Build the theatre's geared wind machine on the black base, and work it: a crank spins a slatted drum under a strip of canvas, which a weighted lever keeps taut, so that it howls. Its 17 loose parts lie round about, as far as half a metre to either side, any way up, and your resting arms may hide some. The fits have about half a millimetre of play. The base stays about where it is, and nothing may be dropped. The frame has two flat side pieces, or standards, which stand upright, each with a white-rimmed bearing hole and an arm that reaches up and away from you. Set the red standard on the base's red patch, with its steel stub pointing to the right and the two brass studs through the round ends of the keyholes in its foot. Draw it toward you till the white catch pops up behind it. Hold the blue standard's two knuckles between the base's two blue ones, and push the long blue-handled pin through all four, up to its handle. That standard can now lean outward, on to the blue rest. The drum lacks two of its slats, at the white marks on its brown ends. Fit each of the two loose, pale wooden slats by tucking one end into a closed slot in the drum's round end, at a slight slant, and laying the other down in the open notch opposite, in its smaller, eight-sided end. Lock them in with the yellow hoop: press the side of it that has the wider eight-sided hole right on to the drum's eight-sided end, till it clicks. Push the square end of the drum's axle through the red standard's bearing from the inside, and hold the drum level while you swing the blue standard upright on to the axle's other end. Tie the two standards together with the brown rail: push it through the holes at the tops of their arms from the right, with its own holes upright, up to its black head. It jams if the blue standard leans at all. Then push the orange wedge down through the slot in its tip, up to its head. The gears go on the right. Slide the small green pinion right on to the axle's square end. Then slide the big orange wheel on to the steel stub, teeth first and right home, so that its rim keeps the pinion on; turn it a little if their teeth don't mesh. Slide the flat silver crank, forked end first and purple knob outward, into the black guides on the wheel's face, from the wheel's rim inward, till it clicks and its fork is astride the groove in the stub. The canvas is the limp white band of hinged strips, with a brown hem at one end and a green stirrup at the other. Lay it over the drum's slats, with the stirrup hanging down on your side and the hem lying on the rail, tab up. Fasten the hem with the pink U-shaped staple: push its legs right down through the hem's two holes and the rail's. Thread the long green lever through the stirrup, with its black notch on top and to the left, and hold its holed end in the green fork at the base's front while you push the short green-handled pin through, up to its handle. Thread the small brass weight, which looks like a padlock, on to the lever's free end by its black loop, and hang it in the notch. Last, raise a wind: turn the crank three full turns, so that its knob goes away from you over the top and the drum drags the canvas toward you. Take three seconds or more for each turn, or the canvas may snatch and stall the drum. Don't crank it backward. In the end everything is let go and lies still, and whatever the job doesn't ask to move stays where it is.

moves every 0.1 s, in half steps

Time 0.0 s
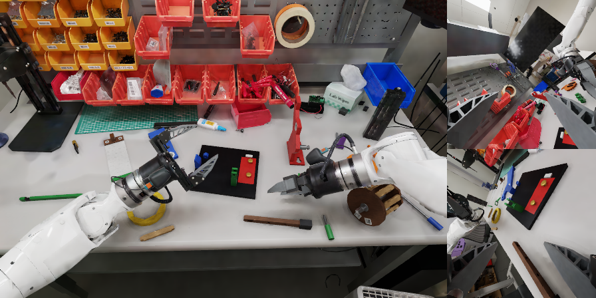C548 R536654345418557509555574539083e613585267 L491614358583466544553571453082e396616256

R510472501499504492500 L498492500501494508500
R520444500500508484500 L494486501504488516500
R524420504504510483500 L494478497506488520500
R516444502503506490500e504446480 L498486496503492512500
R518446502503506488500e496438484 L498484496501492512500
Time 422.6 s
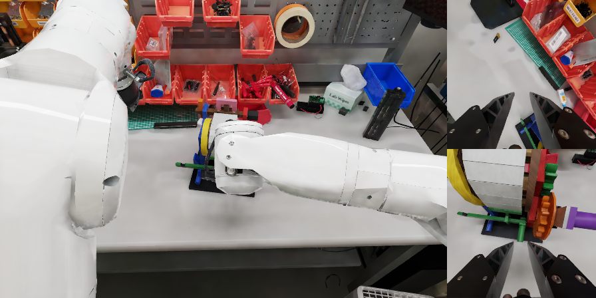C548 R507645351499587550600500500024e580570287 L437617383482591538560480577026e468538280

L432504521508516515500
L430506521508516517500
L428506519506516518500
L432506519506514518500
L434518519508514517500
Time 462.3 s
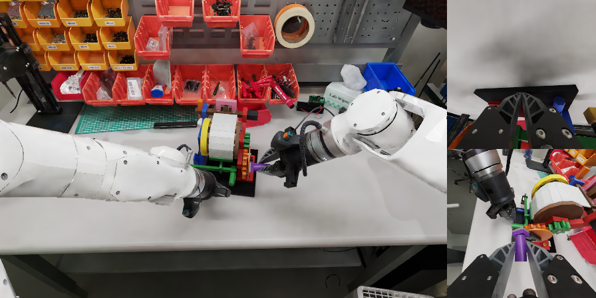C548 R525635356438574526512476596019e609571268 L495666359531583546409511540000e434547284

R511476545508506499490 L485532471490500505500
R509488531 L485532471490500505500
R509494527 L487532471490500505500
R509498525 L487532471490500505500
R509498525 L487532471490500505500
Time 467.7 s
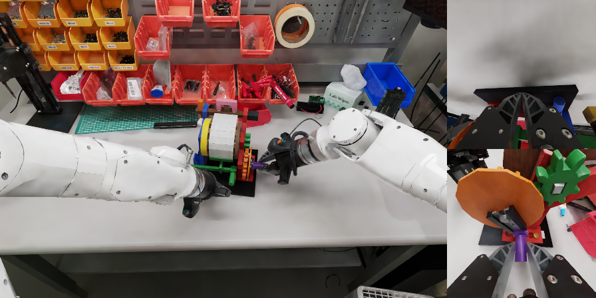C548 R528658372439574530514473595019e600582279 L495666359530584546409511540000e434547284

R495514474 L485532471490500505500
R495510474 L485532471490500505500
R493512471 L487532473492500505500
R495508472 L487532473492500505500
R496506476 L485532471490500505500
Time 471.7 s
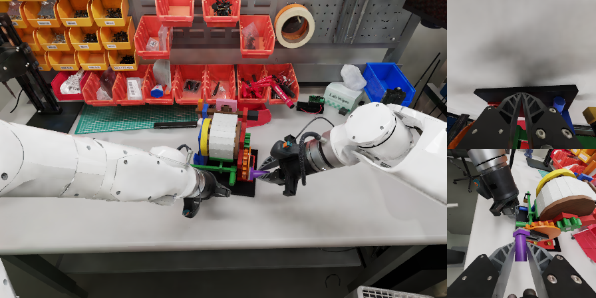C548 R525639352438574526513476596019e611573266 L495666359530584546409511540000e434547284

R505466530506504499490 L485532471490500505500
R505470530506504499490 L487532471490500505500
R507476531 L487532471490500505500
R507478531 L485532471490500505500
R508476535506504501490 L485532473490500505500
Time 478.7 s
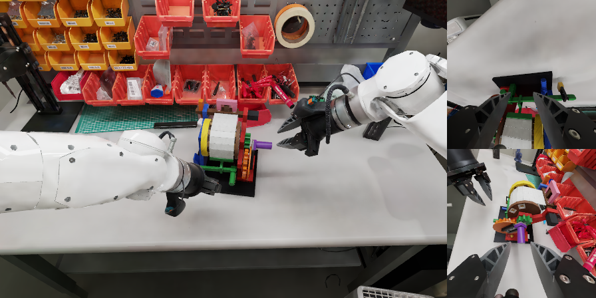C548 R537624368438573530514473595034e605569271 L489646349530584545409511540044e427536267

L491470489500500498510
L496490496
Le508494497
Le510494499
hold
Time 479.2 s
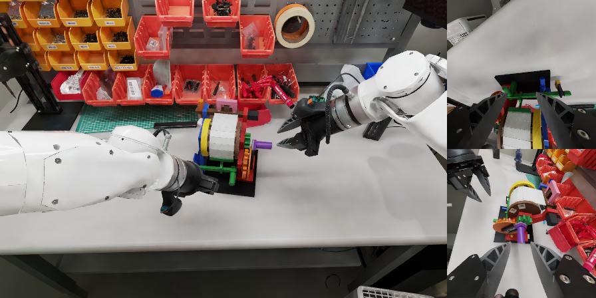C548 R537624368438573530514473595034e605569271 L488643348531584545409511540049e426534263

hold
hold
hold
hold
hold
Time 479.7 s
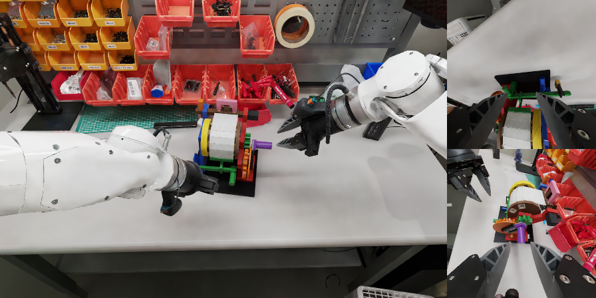C548 R537624368438573530514473595034e605569271 L488643348531584545409512540049e426534263

hold
hold
hold
hold
hold
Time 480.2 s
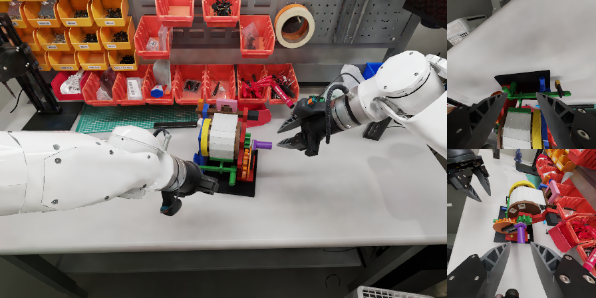C548 R537624368438573530514473595034e605569271 L488643348531584545409512540049e426534263

hold
hold
hold
hold
hold
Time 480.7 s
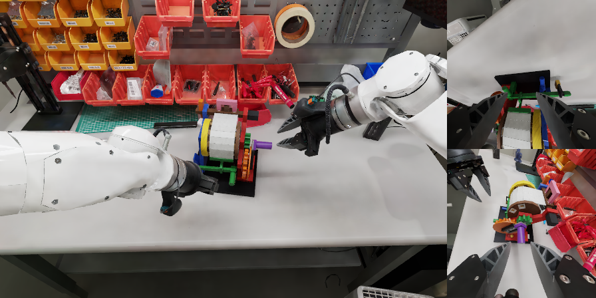C548 R537624368438573530514473595034e605569271 L488643348531584545409511540049e426534263

done
